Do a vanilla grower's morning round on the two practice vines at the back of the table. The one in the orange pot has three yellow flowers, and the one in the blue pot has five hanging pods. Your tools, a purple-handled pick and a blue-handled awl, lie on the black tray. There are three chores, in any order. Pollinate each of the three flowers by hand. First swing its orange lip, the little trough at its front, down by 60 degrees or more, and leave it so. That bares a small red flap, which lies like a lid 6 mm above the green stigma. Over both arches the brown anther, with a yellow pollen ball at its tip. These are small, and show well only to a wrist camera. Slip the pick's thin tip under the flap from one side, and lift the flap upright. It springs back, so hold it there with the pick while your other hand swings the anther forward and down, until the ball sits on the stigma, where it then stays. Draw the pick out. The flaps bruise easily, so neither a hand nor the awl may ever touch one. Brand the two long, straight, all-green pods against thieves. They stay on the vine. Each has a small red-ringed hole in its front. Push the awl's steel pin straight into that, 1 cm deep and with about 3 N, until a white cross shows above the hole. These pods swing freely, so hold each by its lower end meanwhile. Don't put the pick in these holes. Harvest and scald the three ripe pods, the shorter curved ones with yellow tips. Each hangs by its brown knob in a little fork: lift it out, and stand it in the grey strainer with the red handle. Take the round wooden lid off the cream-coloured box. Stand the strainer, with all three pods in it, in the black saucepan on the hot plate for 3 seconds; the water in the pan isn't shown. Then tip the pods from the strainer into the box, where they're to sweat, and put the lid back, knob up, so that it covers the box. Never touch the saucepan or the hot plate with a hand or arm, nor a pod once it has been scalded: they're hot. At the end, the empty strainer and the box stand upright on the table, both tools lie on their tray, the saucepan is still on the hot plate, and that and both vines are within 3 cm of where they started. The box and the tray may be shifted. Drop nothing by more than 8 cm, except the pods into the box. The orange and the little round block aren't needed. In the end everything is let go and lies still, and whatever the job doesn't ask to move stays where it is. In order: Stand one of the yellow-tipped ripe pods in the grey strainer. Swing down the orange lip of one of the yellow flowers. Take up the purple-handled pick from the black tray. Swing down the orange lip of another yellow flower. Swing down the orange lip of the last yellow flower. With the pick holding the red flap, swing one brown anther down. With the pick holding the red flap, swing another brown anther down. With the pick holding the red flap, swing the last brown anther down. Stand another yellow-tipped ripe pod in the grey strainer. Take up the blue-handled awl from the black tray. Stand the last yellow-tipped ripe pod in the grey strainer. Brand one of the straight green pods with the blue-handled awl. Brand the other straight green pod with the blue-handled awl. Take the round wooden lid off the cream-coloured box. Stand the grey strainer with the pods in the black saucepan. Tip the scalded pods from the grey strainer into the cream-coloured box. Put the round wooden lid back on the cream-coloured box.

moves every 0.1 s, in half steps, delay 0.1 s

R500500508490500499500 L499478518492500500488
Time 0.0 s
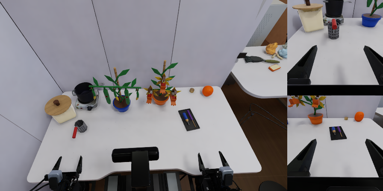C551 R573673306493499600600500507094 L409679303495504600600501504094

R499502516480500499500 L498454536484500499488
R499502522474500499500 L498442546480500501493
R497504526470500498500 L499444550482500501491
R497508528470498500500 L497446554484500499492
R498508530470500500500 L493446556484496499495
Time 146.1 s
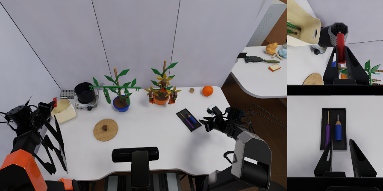C551 R579682356462565566586500550030 L382646361500532595544415529015

L512476501490510536490
L512474501490512536490
L512474503490512536490
L510476503490510536490
L512478503490510536490
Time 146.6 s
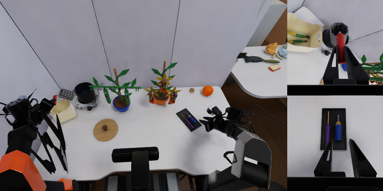C551 R579682356462565566586500550030 L384642361498540592569434530015

L508484502493506520490
L506490502498504506490
L502496502
hold
hold
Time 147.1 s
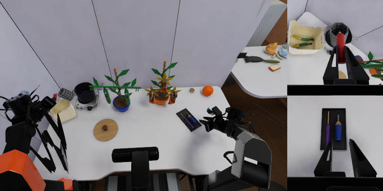C551 R579682356462565566586500550030 L385640361496543590577444530015

hold
hold
hold
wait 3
L500500528
L501500550
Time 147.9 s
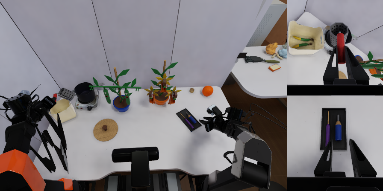C551 R579682356462565566586500550030 L385640362496543590578444530015

L501502558
L500502534
L500498528
L500494528
L500494530
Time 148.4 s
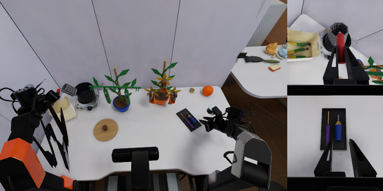C551 R579682356462565566586500550030 L385640371497543590578445530015

L499500524
L499498520
L499496516
L499496516
L499498516
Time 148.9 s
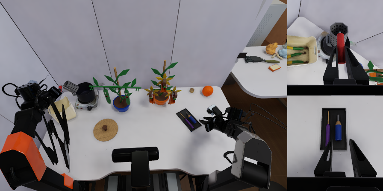C551 R579682356462565566586500550030 L386640376497543590578445530015

L499498516
L499498510
hold
hold
hold
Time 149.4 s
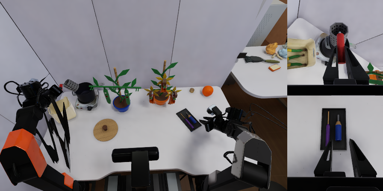C551 R579682356462565566586500550030 L386640379497543590578445530015

hold
L510502470502504508490
L517504443499508518490
L524506427499510522490
L524508427499510522490
L524512425497510522490
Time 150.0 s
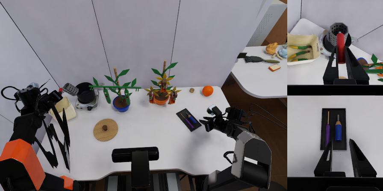C551 R579682356462565566586500550030 L389640367496543590586456524015

L522510429497510522490
L522512429497510522490
L524516427497510522490
L524518431497510520490
L523530437497508520490
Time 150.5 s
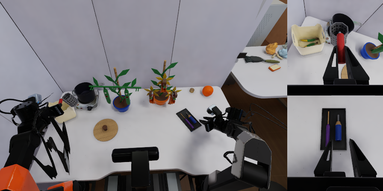C551 R579682356462565566586500550030 L394642352496543590595473517015

L525544441495506520490
L525544451495506516490
L524550461497506516490
L522560465497504516490
L526572465495504514490
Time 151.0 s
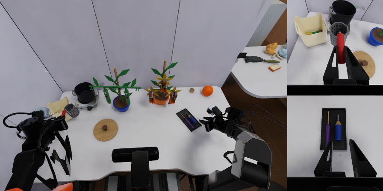C551 R579682356462565566586500550030 L399651340493544589598489514015

L524576469495502512490
L519576475497504512490
L517572479497504510490
L511548487498502506490
L506540492
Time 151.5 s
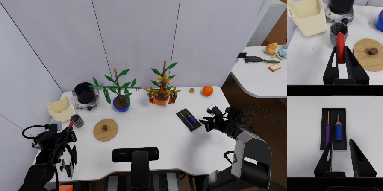C551 R579682356462565566586500550030 L404668334490546588599499512015

L500536498
L500540496
L500538496
L500530498
L500526498
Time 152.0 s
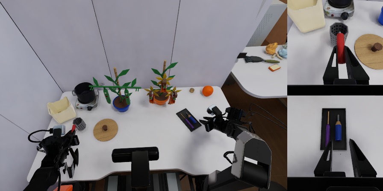C551 R579682356462565566586500550030 L404674334490545589599499512015

L500516500
L500516500
L500518500
L500522498
L500522498
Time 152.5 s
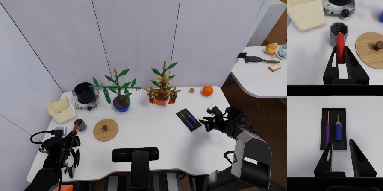C551 R579682356462565566586500550030 L404677334490545589599499512015

L498514498
L498510498
L500504498
L500504498
L500506498
L500506498
hold
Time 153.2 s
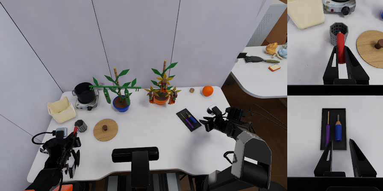C551 R579682356462565566586500550030 L404679334490545589599499512015

hold
hold
L500500500500500500522
L500500500500500500522
L500502500500500500517
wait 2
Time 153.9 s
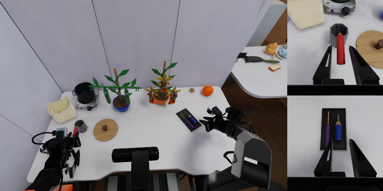C551 R579682356462565566586500550030 L404679334490545589599499512035

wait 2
L504466492
L509430486
L534420504
L559444521506500500500
L555484517500506500500
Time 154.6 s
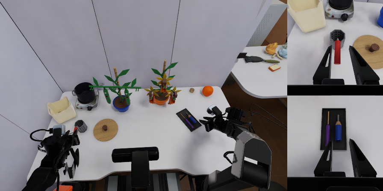C551 R579682356462565566586500550030 L407670333487545588599499515035

L557502519498508502500
L559504523500504500500
L565506525498508500500
L561518523496512500500
L563528525494516500500
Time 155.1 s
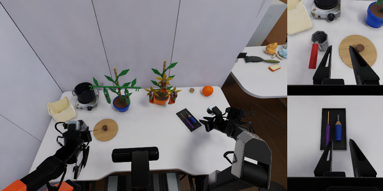C551 R579682356462565566586500550030 L421671338491547588600500510035

L543524518496512500500
L533534512492514500508
L532538510492518500508
L529540512490518501505
L516526507494510502500
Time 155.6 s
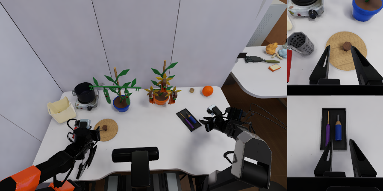C551 R579682356462565566586500550030 L432678341504551586600500496042

L510518507496506500505
L512520507496508500505
L512522507496508500500
L510520505496508500500
L508514504496506500500
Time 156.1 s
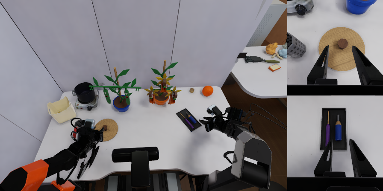C551 R579682356462565566586500550030 L435683343510555583599500488047

L508512504496504500500
L508512504496506500500
L508512504498506500500
L504510504
L502506502
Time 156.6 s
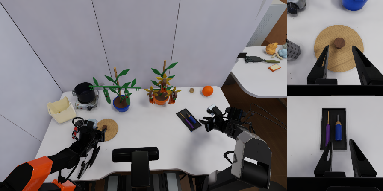C551 R579682356462565566586500550030 L437686344514557581599500483047

hold
hold
hold
L503518516
L506534530
L502548530
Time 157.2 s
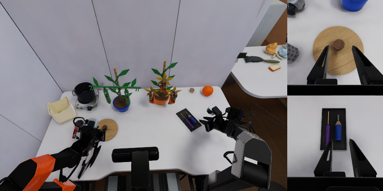C551 R579682356462565566586500550030 L438689347515556582598499482047

L501544524
L499536518
L499532512
L500520506
L498508502
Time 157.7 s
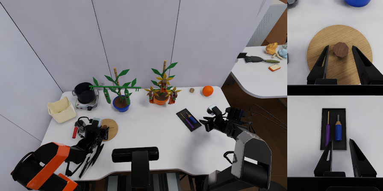C551 R579682356462565566586500550030 L439697351514557581598500483047

L498500500500500500469
L500500500500500498469
L500500500500500500481
L500500500500500500487
L500498500500500500487
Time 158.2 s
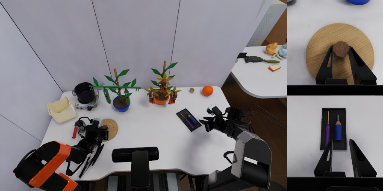C551 R579682356462565566586500550030 L439697351515557581598500482029

L498500500500500500487
L500462500
L498426500
L492396506504498498490
L483384513506494496490
L463388514506490498490
L449388515506488498490
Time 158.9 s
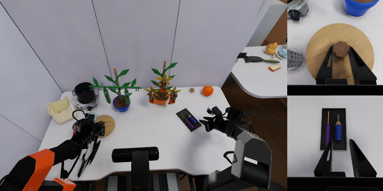C551 R579682356462565566586500550030 L435681350512560579599500485029

L439392517504484498490
L437394517504484498490
L435418521506486498490
L433438524506486498490
L443462521502488500490
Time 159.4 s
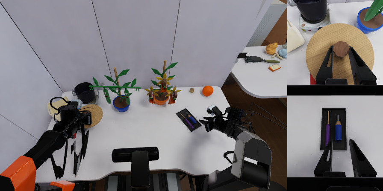C551 R579682356462565566586500550030 L419659354503558581600500497029

L443476525502488500490
L436488529502490500490
L430492530500488500490
L428492532502488500490
L428494534502488500490
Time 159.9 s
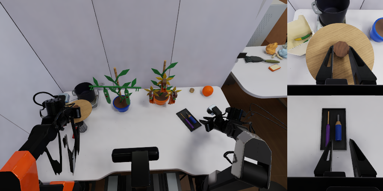C551 R579682356462565566586500550030 L404657361496558581600500505029

L426496534502488500490
L428496534502490500490
L426494534502488500490
L426494536502488500490
L428494536502490502490
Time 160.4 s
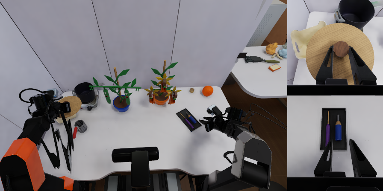C551 R579682356462565566586500550030 L387657368489558580599499515029

L426496534502490502490
L428496532502490500490
L434504529502490500490
L447510525502492500490
L457512522502494500490
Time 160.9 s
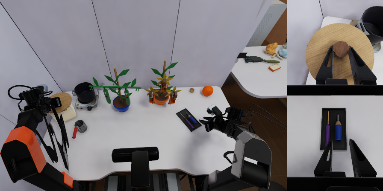C551 R579682356462565566586500550030 L371659375482558579597499523029

L475504515
L490508507
L498512504
L500518502
L500520500
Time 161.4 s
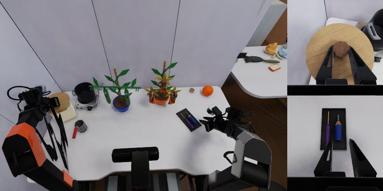C551 R579682356462565566586500550030 L368662377481558579597499524029

L498514500
L500514500
L500514502
L500514502
L500508502
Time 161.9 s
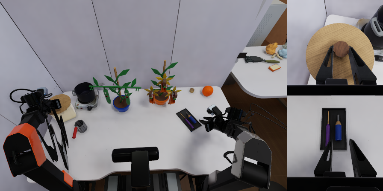C551 R579682356462565566586500550030 L368666377481557580597499524029

hold
hold
hold
hold
hold
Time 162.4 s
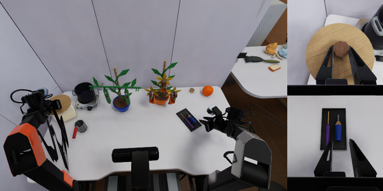C551 R579682356462565566586500550030 L368667377481557580597499524029

hold
L500500500500500500519
L500500500500500500519
L500500500500500500514
hold
hold
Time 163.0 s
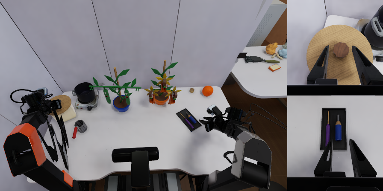C551 R579682356462565566586500550030 L368666377481557580597499524047

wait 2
L505482480
L510462460
L511444449
L511438449
L511440450
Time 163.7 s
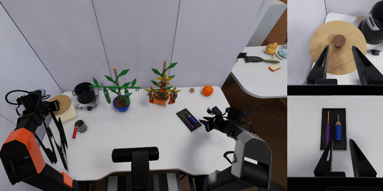C551 R579682356462565566586500550030 L370659369481558579597499524047

L509442450
L504460468
L499480488
hold
hold
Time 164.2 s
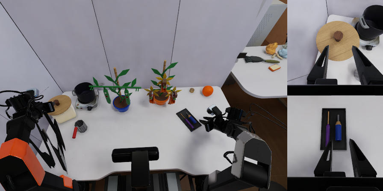C551 R579682356462565566586500550030 L372652362481557580597499524047

hold
hold
hold
hold
hold
